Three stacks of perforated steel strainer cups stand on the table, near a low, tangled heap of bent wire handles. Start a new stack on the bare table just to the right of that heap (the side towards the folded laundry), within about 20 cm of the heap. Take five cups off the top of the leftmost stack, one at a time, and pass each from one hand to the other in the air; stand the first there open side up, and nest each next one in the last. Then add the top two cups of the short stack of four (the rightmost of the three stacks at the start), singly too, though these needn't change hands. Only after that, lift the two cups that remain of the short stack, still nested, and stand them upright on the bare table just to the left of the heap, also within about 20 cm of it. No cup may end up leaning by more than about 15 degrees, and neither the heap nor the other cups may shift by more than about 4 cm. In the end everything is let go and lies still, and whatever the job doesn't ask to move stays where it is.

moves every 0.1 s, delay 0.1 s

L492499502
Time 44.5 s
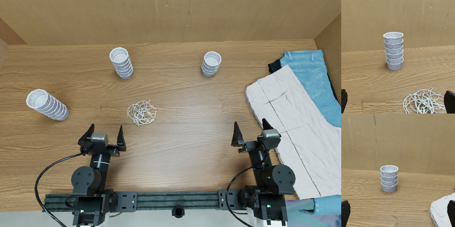C570 R567645296489500599599497511091 L448651294505510599600505494092

L483497504499499500500
L474495507498496499500
L473492508497495499500
L465485510496491498500
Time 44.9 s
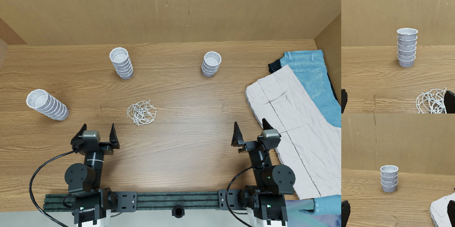C570 R567645296489500599599497511091 L438655296495516599600502505092

L456476512496487498500
L445470515496482498500
L438470517495479498500
L434471517494476498500
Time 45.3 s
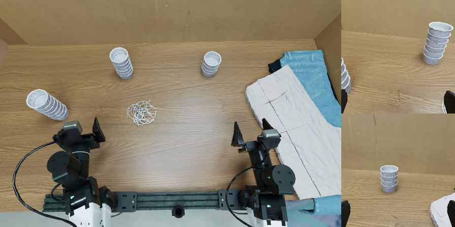C570 R567645296489500599599497511091 L421652300478528594597498523092

L431471516494474499500
L434472514496475500500
L437476513496475500500
L447482514497480500500
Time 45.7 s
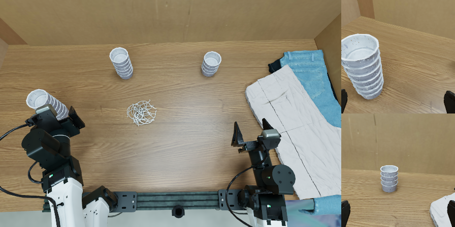C570 R567645296489500599599497511091 L402649306458539582589499546092

L454487516499484501500
L463491516501489501500
L470491516503493502500
L478488513504495502500
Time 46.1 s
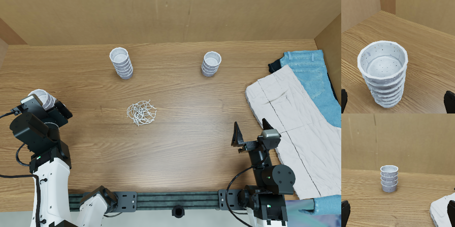C570 R567645296489500599599497511091 L391651311450544575583501556092

L483487511504497503500
L487484507504497503500
L489483505504497503500
L490482504504497503500
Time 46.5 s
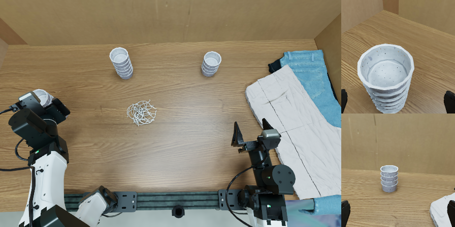C570 R567645296489500599599497511091 L389653313449544574583501556092

L491482504504498503500
L491482504504498503500
L491482504504498503500
L493486503503498502500
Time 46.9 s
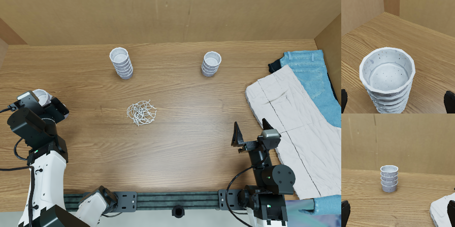C570 R567645296489500599599497511091 L387650313448542575582501557092

L496493501
L498498500
hold
hold
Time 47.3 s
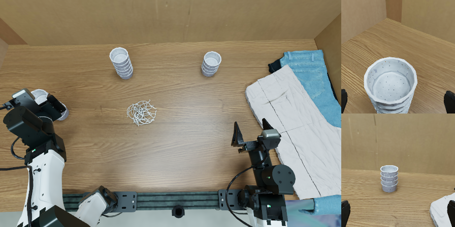C570 R567645296489500599599497511091 L386648314447540574581501558092

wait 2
L496504503
L491508507
L488513510
L488514512
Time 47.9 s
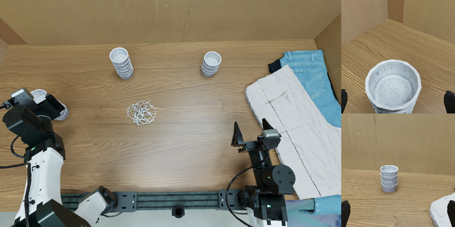C570 R567645296489500599599497511091 L383650315445540574580501559092

L490513512500501500500
L491512513
L493511511
L494510510
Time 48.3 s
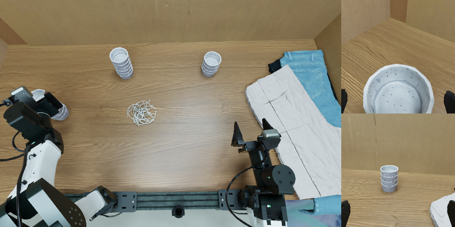C570 R567645296489500599599497511091 L379654319444540573580501560092

L496508509
L497507509
L499506507
L500505505
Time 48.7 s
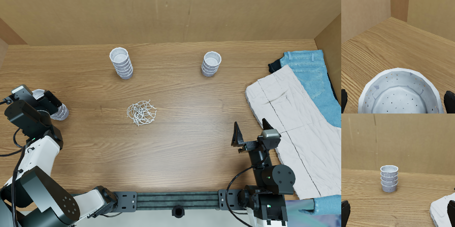C570 R567645296489500599599497511091 L377657321444540573580501561092

L501503504
L502501503
L503500502
L503500502
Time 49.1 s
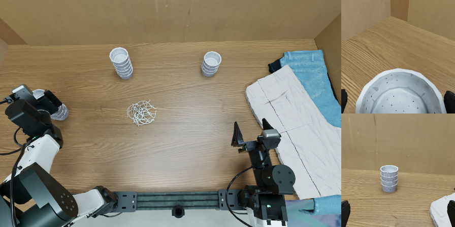C570 R567645296489500599599497511091 L377658322444540573580501561092

L503500502
L503500502
L502500502
hold
hold
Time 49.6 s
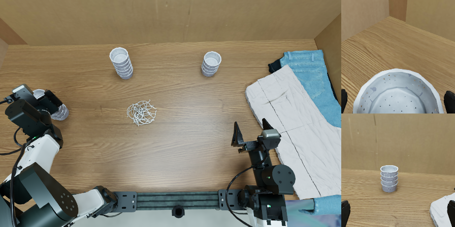C570 R567645296489500599599497511091 L377657322445540574580500559092

L500501500499500500468
L500501500499500500468
L500501500499500500484
L500501500499500500484
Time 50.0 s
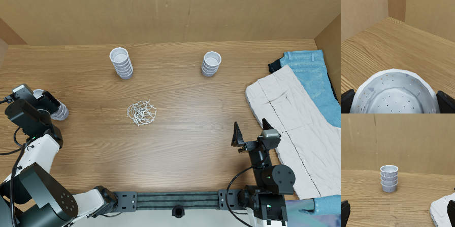C570 R567645296489500599599497511091 L377657323446540574581500559076

L500501500499500500484
R491500502499499500494 L501493499501499501490
R482500504498499500494 L501485498503499503490
R471501508492497498492 L502468496506499505490
R470502510486498497495 L504451494510500508490
R466494513481496495492 L520449492509500507490
